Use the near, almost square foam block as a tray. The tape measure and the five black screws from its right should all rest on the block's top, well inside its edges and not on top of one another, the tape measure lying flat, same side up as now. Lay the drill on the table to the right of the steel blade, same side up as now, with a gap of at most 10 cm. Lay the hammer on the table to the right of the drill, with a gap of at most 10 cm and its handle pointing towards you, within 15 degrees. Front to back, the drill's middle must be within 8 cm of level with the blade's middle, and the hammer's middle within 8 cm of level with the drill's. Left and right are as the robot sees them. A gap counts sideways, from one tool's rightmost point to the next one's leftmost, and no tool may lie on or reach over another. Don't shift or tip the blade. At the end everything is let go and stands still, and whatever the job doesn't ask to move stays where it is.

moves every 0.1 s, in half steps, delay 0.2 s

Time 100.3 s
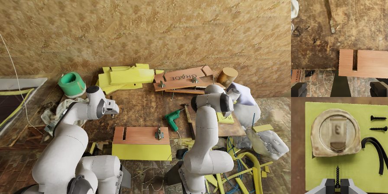C552 R683760406501600497491497400007e596649352 L427693357499600502600501504078e434611240

R507524512507498502500
R507524512507498502500
R508522510
R510516509
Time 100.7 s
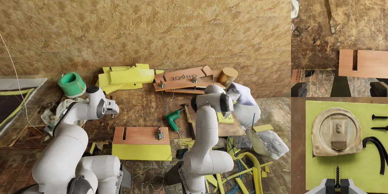C552 R683761406500600499491499400007e596649353 L427693357499600502600501504078e434611240

R507510508
R504502505
R501498504
R498496501
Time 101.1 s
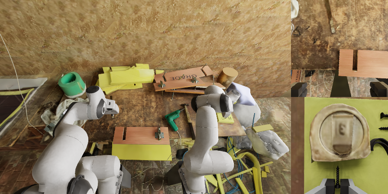C552 R684764407500600500492500400007e597651353 L427693357499600502600501504078e434611240

R497496499
R497496499
R497496497
R497496499
R497496497
R497496497
R497496497
R497496497
R497496497501500502514
R497496497501500502509
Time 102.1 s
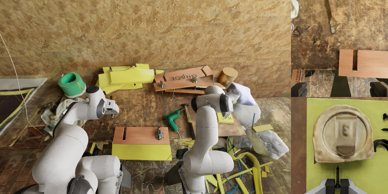C552 R684763407500600500492500400007e597652354 L427693357499600502600501504078e434611240

R497496497
R497496497
R497496497
R497496497
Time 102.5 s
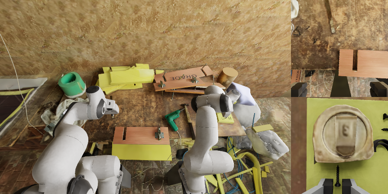C552 R684763407500600500492500400013e597652354 L427693357499600502600501504078e434611240

R497498497
R497498497
R499472496
R497446499
R495422498
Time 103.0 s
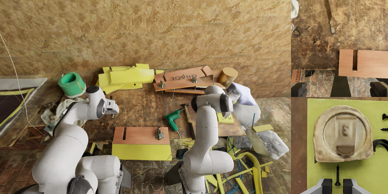C552 R684763407500600501492501400014e597650353 L427693357499600502600501504078e434611240

R490406497
R474402495494486500500
R464404495493472498500
R447414497492460497500
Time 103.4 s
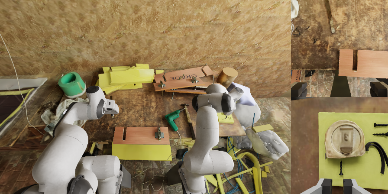C552 R684751409498600504492504400014e596644350 L427693357499600502600501504078e434611240

R437424498492454497500
R425436499492452497511
R418446499492450497511
R415458501492450497505
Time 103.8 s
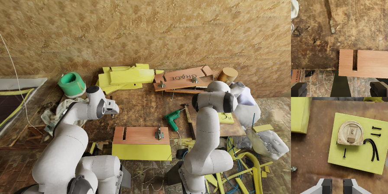C552 R676739411498600504514504401019e591636345 L427693357499600502600501504078e434611240

R413466502493448494500
R413474502493448494500
R413478503495448493500
R414484505497450493500
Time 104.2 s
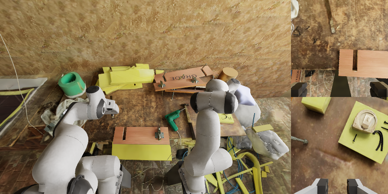C552 R661733413496600502542503409023e585628339 L427693357499600502600501504078e434611240

R415490507497450493500
R416492509497448493500
R414494512499448492500
R415494513499448492500
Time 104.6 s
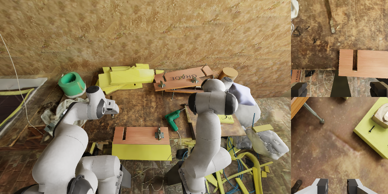C552 R647732415496600500564503423023e581624335 L427693357499600502600501504078e434611240

R415494513499448492500
R414494512499448492500
R415492513501448491500
R415492513501448491500
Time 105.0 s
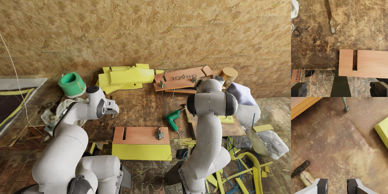C552 R634732417496600500580503440023e578622332 L427693357499600502600501504078e434611240

R418492515502450493500
R418492515502450493500
R418492516502448493500
R418494516501448491500
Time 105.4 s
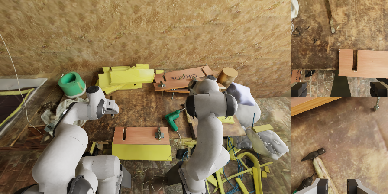C552 R620732419496600500593504463023e575620329 L427693357499600502600501504078e434611240

R418494516501448491500
R418494516501448491500
R418494516502450493500
R419494518502450493500
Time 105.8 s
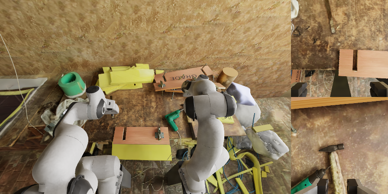C552 R606732422496600499599504488023e573619327 L427693357499600502600501504078e434611240

R420494520503450492500
R421494522503448490500
R421494524503448490500
R420494527503448490500
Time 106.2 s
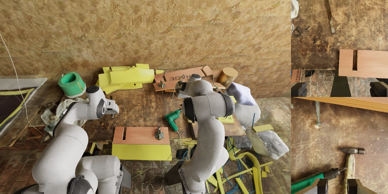C552 R591732423496600499599504514023e570618326 L427693357499600502600501504078e434611240

R419492529503448492500
R420492533503450492500
R420494533503450490500
R421496535503450490500
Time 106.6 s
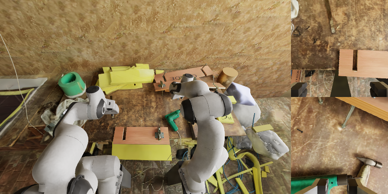C552 R577732425496600499592505540023e568618325 L427693357499600502600501504078e434611240

R421498535503448490500
R420500537503448490500
R420504537500448489500
R449508535500464489500
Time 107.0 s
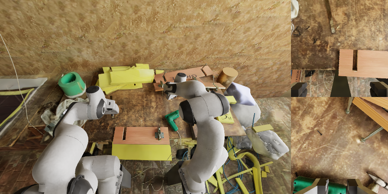C552 R563731427495600500578504562023e566619325 L427693357499600502600501504078e434611240

R454512535499468487500
R459516537499470487500
R458516536499470487500
R470518533499478487500
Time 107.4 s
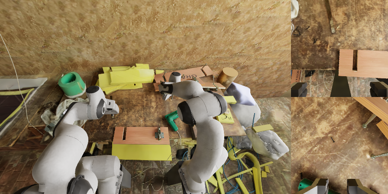C552 R553729429495600500564503577023e564620325 L427693357499600502600501504078e434611240

R474518533499484487500
R478516532499490487500
R480516531498492488500
R480516531498494488500
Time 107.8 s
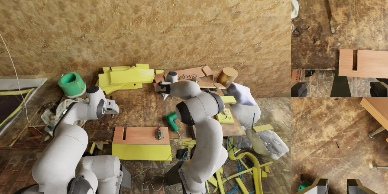C552 R548730430495600500558503582023e562621326 L427693357499600502600501504078e434611240

R482516531499494487500
R484516530500494489500
R485516527500494489500
R485516527500494489500
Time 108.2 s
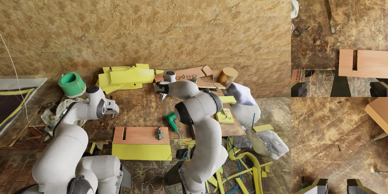C552 R545730430495600500556503583023e561622327 L427693357499600502600501504078e434611240

R491516527500496489500
R496516527499498487500
R499516526499498487500
R501516525499498487500
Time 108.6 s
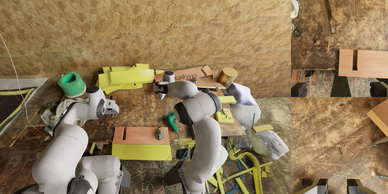C552 R542730431495600500555503584023e561622327 L427693357499600502600501504078e434611240

R503516525499498487500
R503516525500498489500
R502514523499500492500
R501510519500502494500
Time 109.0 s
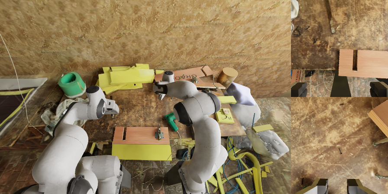C552 R543730431497600499553502585023e560623328 L427693357499600502600501504078e434611240

R501504513
R503498507
R503494501
R500492496
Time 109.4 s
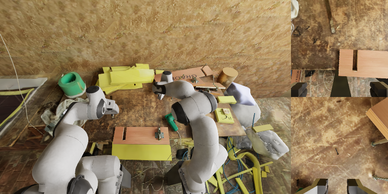C552 R543732434500600499554500584023e558625330 L427693357499600502600501504078e434611240

R500494494
R499496492
R500496494
R500496494
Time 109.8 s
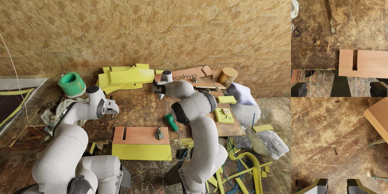C552 R543732435501600499554500584023e558626330 L427693357499600502600501504078e434611240

R502496493
R502496493
R502496493
R497518493500500500511
R495540491500500500511
R490562491500500500506
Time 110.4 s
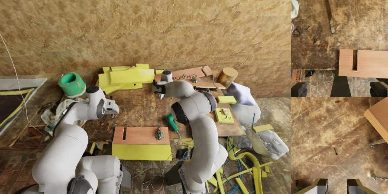C552 R543732435501600499554500584028e558626330 L427693357499600502600501504078e434611240

R486582497
R482594503
R481602507
R482600509
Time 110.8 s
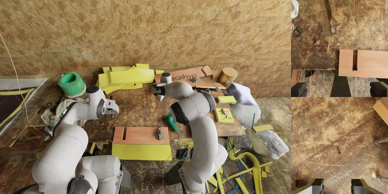C552 R542739432502600498553501585034e557628332 L427693357499600502600501504078e434611240

R483590511504502505500
R485576512503502507500
R486554514503502507500
R489544515503502507500
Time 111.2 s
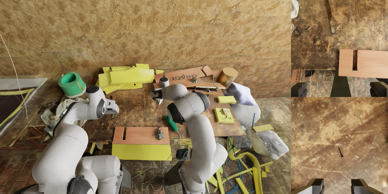C552 R540751430504600498553500585034e554632335 L427693357499600502600501504078e434611240

R489540517504502509500
R488540520504502509500
R490542519503502507500
R490544519503502507500
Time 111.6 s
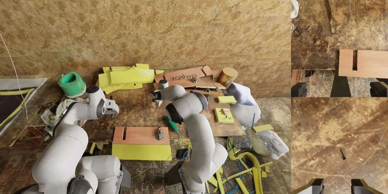C552 R540754430504600498553500585034e553634336 L427693357499600502600501504078e434611240

R490544519503502507500
R488544520503502507500
R489538521503502507500
R490532523504502509500
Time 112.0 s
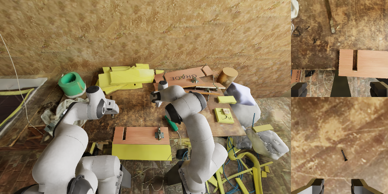C552 R539757429504600498553500585034e552635337 L427693357499600502600501504078e434611240

R490526523504502509500
R492524523504502509500
R492524523503502507500
R492524523503502507500
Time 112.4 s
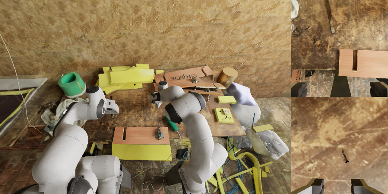C552 R539758430504600498553500585034e552636338 L427693357499600502600501504078e434611240

R495522519502500506500
R497516514
R499508509
hold
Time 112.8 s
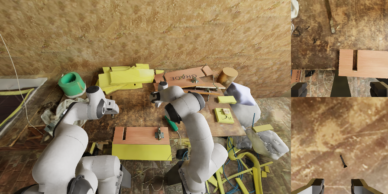C552 R538761432501600499554501584034e552638339 L427693357499600502600501504078e434611240

R497496499
R499494496
R500494496
R500496496
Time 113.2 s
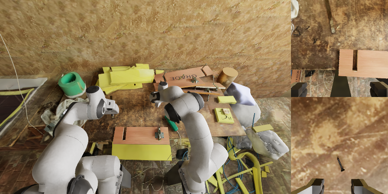C552 R538762433500600499554500584034e552640340 L427693357499600502600501504078e434611240

R500496496
R500496496
R500496496
R500496496
R500496496
R500510500500494500500
R499522503500490500500
R497526503500492500500
R498534505500492500500
R501540508502492499500
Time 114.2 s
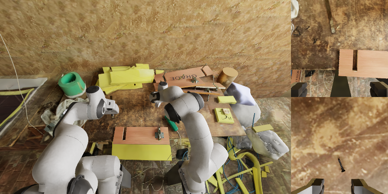C552 R538762433500600499551501586034e552640340 L427693357499600502600501504078e434611240

R502538512502494499500
R502538512
R501536513
R499528515
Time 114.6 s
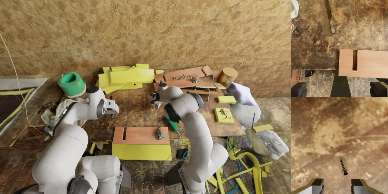C552 R538765432501600499548501588034e552641341 L427693357499600502600501504078e434611240

R499526515
R499526515
R499526515
R499526515
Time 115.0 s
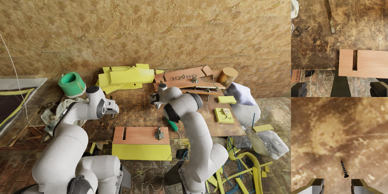C552 R538767432501600499548501588034e551643342 L427693357499600502600501504078e434611240

R499524515
R499522513
R499518513
R499516513
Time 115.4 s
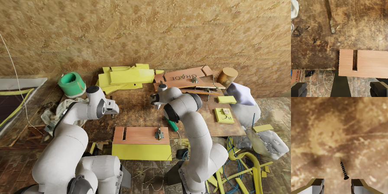C552 R538769432501600499548501588034e551643343 L427693357499600502600501504078e434611240

R499516513
R499516513
R501516513
R501512508
R500506506
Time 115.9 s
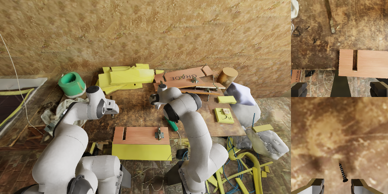C552 R538770433501600499548500588034e551644343 L427693357499600502600501504078e434611240

hold
R498496501
R499496498
R499496496
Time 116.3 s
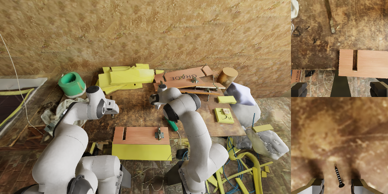C552 R538771434501600500548500588034e551646344 L427693357499600502600501504078e434611240

R500496496
R500498496
R500496496
R500496496
R500496496
R500496496
R500500496
R500502496
R500502496
R500502496
R500502496
R500502496
R501502497
R503502497
R503502497
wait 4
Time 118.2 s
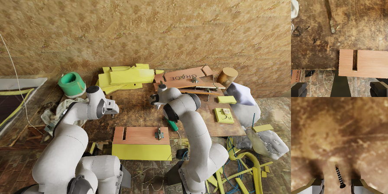C552 R538771434501600499548500588034e551646344 L427693357499600502600501504078e434611240

R500498500500498500495
R500498500500498500495
R500498500500498500495
R500498500500500500495
R500498500500500500495
R500498500500500500495
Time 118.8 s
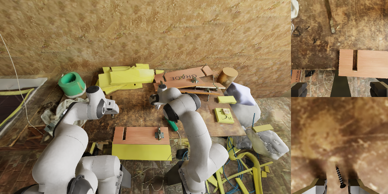C552 R538771434501600499547500588018e551646344 L427693357499600502600501504078e434611240

R500498500500500500495
R500498500500500500495
R500498500500500500495
R500498500500500500495
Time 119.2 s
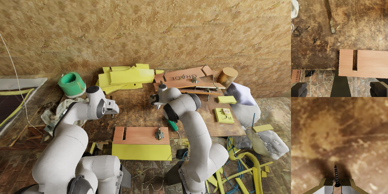C552 R538771434501600499547500588012e551646344 L427693357499600502600501504078e434611240

R500498500500500500495
R500498500500500500495
R500498500500500500495
R500480500500500500508
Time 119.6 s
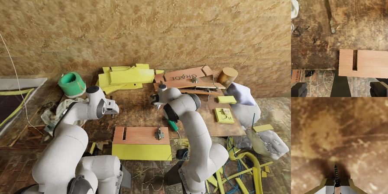C552 R538771434501600499547500588007e551646344 L427693357499600502600501504078e434611240

R500460500
R500462500
R503470497
R505484492
R507494491
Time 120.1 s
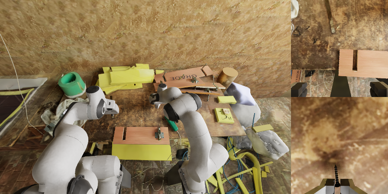C552 R537767435499600501547500588007e552644343 L427693357499600502600501504078e434611240

R507498491
R506498493
R504496494
R501496497
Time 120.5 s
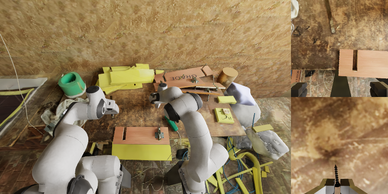C552 R538767434500600499548501588007e552643343 L427693357499600502600501504078e434611240

R499496498
hold
hold
hold
